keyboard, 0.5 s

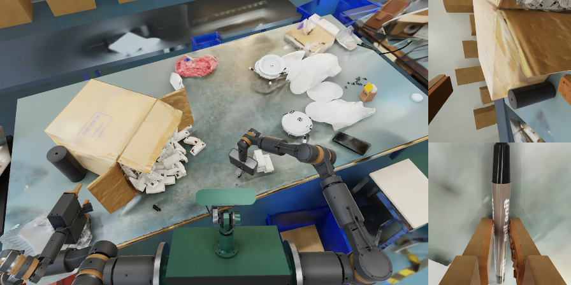R 125 1199 645, 9 99 11, -81 1 59, 10. L -484 848 364, -1 35 94, -1 94 -35, 72. Camera 1216, -2 82 57, 100 2 0

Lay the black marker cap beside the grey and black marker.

R> z12
